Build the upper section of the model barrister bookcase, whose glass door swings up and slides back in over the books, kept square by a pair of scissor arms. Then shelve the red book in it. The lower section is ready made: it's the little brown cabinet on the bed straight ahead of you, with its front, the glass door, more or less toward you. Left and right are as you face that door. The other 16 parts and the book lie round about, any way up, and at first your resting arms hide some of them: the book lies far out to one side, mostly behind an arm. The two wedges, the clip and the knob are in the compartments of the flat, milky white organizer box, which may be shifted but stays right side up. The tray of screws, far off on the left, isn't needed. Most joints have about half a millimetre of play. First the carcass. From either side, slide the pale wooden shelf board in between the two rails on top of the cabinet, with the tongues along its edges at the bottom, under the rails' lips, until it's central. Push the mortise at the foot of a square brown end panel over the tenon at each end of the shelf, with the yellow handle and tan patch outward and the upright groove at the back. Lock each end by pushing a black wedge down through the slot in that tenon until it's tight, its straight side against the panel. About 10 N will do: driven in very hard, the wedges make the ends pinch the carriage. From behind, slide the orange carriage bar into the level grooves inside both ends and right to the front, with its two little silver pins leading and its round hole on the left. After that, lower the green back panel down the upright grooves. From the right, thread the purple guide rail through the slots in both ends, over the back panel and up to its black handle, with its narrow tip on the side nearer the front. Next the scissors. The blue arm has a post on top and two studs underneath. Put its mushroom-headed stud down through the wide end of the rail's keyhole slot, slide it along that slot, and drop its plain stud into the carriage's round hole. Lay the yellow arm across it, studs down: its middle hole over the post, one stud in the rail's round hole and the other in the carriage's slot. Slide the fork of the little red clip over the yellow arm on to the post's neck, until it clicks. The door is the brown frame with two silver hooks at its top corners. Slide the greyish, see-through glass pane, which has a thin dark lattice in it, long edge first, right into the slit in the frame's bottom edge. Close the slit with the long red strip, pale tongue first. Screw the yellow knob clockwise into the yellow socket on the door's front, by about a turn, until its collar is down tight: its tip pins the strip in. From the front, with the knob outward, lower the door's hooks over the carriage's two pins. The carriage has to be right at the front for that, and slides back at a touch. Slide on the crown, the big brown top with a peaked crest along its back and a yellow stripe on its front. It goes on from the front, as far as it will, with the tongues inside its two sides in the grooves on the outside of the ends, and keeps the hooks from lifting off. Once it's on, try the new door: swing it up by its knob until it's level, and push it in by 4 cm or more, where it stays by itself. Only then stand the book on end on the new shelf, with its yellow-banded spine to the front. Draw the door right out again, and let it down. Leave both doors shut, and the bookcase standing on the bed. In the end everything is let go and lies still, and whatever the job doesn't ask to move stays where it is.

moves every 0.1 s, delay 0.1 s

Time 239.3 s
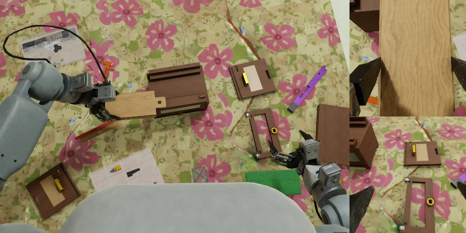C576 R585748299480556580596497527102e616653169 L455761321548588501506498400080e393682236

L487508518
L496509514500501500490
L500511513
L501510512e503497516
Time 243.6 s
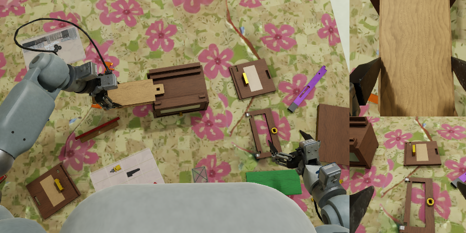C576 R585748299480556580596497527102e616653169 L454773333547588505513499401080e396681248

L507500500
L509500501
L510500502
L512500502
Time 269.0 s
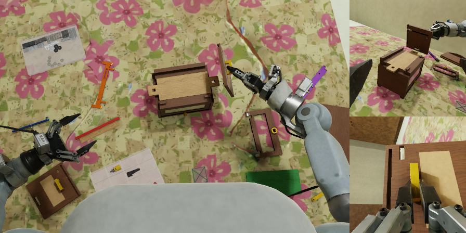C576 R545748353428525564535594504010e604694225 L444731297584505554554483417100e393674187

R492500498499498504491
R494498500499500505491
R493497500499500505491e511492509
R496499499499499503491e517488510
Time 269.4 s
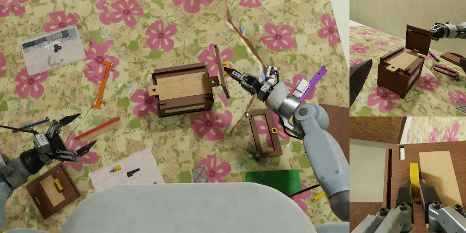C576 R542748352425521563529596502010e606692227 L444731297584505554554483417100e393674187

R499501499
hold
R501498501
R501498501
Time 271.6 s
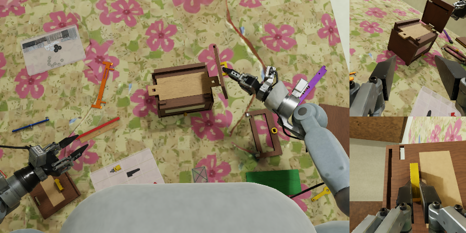C576 R542748352424520562528596502010e609690230 L436741287571532563570468437043e390659174

L486519478486490506500
L486520479486489506500
L486520478486488506500
L486520479486487506500
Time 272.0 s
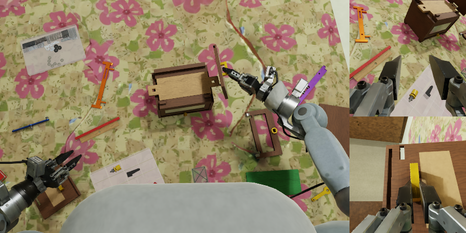C576 R542748352424520562528596502010e609690230 L431750279557551564582462457034e392651167

L486520480487487506500
L487519481488487506500
L486520481488486506500
L486521481489486506500
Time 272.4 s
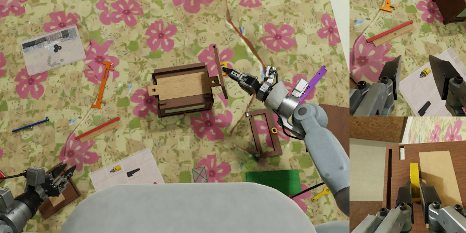C576 R542748352424520562528596502010e609690230 L425758272539567563591464482034e396647160

L486521482490485506500
L487522482489485506500
L488522483490485506500
L488521486492485507500
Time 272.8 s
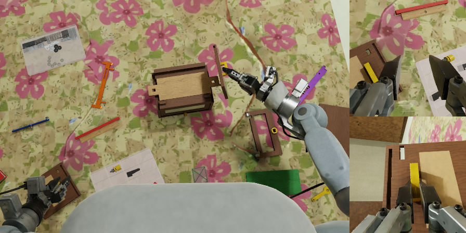C576 R542748352424520562528596502010e609690230 L418768265519580557596472508034e404649155

L488524486492484507500
L489524488492484506500
L495514494496491503500
L495513496497492503500
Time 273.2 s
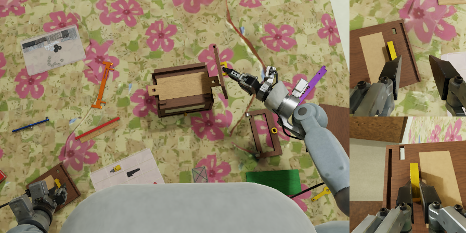C576 R542748352424520562528596502010e609690230 L414777261499587550594483531034e414656152

L490517494495490505500
L494518494496490505500
L496511497498494503500
L498510498498496502500
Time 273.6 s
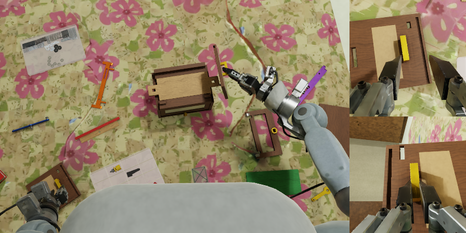C576 R542748352424520562528596502010e609690230 L411782259488589544590490543034e420663153

L495510499498495503500
L497510500498495502500
L498509500498496502500
L497508500498496502500
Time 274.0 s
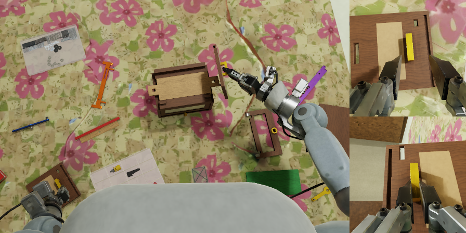C576 R542748352424520562528596502010e609690230 L409786260482589541587494549034e424667154

L498508499498496502500e499507506
L498508499498497502500e496506506
L498507499499498502500
L499504499
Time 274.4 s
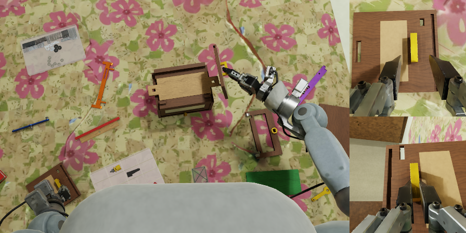C576 R542748352424520562528596502010e609690230 L408788260478590538584498554034e424670156

L500503498
hold
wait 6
L498507504
L497514506
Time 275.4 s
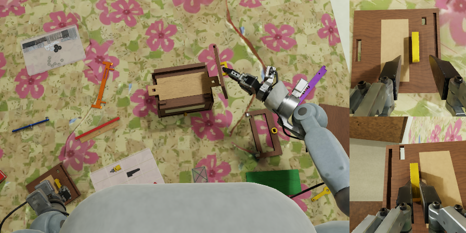C576 R542748352424520562528596502010e609690230 L408790260477590538584499555034e425671157

L498513506500500499500
L498511504
L497509505
L497508504e492504508
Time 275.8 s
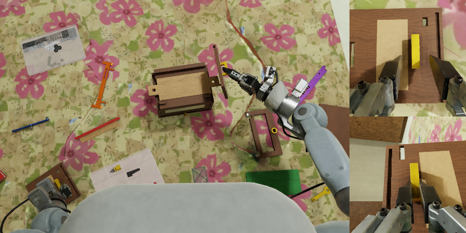C576 R542748352424520562528596502010e609690230 L407795262477590538583498555034e425675160

L498507504e492503507
L498506502
L499506502
L498506502
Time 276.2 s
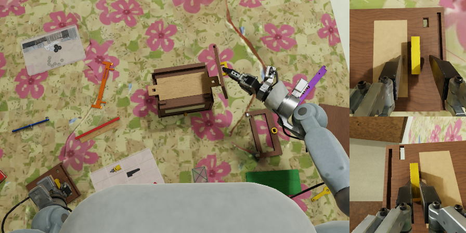C576 R542748352424520562528596502010e609690230 L406797263477590538583498555034e423676162

L498505503
L499503502
hold
hold
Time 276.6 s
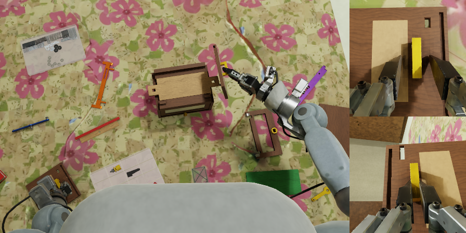C576 R542748352424520562528596502010e609690230 L405799264477590538583498555034e423677163

hold
L500499501500500500466
L499499501500500500466
L499499500500500500478
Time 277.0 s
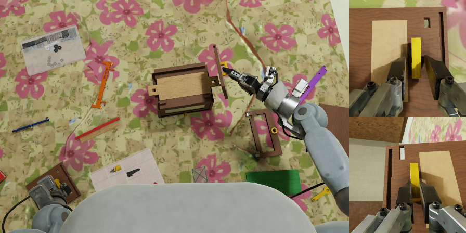C576 R542748352424520562528596502010e609690230 L405799264477590538583498555016e423677163

L499499500500500500491
L500500500500500500491
L500500500500500500491
L500489500
L500478500
L503467507503501496491
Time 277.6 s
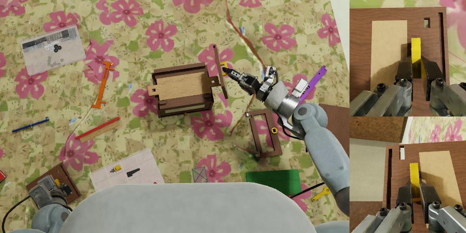C576 R542748352424520562528596502010e609690230 L406797263478590537583498555010e422676162

L508462514505502492491
L516460525508504488491
L525461534509505486491
L523469532508504488491
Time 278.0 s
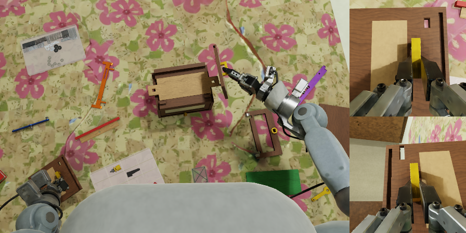C576 R542748352424520562528596502010e609690230 L412783270492589545584482551010e418670159

L520476529507503490491e483495507
L519481525506503490491e481496509
L513487517504502494491
L514488518503502494491
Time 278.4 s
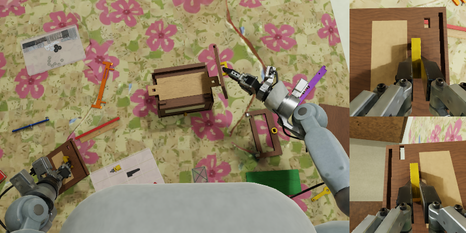C576 R542748352424520562528596502010e609690230 L420773281507584553582465545010e412668161

L519485523504503491491e486501511
L521481530507503490491e482500514
L513488519504502494491
L515491516503502494491
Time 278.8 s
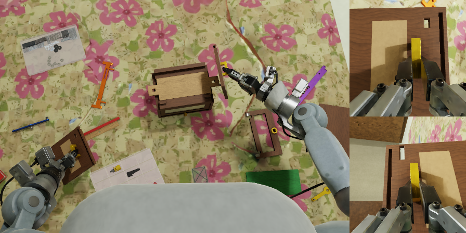C576 R542748352424520562528596502010e609690230 L426767289518579558579453540010e408669165

L520489522504503491491
L524485527505503489491e484504518
L513490518504502494491e482498515
L514492517503503494491
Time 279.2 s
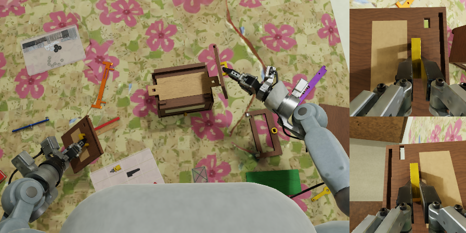C576 R542748352424520562528596502010e609690230 L433763298529573562574442534010e405671169

L522491520503503491491
L524486528505503490491
L515491518504502493491e488502516
L515492518503502493491e485500518
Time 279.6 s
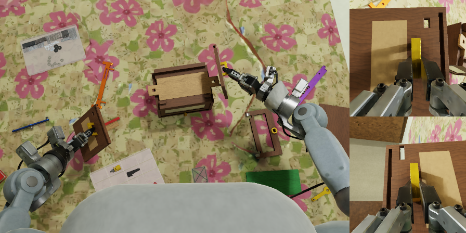C576 R542748352424520562528596502010e609690230 L441758306539565565567432528010e402674175

L521492520503503491491
L526488526505504489491
L515492517503502493491
L515493518503502493491e492504519
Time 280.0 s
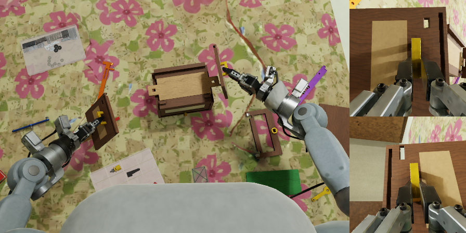C576 R542748352424520562528596502010e609690230 L448754314549557566560423522010e398677183

L523491521503503491491e491506525
L525490525504504490491
L517493517503503493491
L517495517503502493491
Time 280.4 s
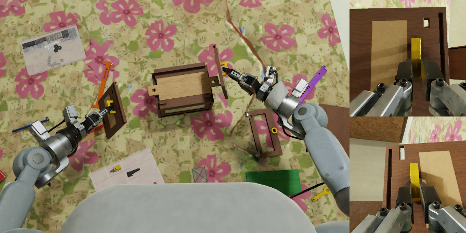C576 R542748352424520562528596502010e609690230 L455751321558547566551415515010e397680191

L524492521503503490491e498509526
L528491525504504489491e498511532
L516495517503503494491
L518497515502502493491
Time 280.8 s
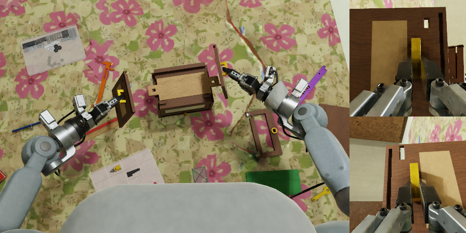C576 R542748352424520562528596502010e609690230 L463748329566536566541409509010e397684200

L525495517503503491491
L526494519503504491491e504510529
L518497515502503493491e498503526
L514500510502502495491
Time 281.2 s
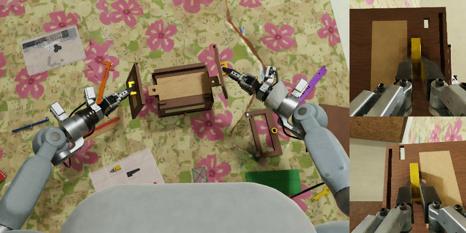C576 R542748352424520562528596502010e609690230 L471746335573526564531405504010e400688208

L514501507501502496491
L514500506501502496491
L511498506502501496491e499501514
L509500504501501497491e497498513
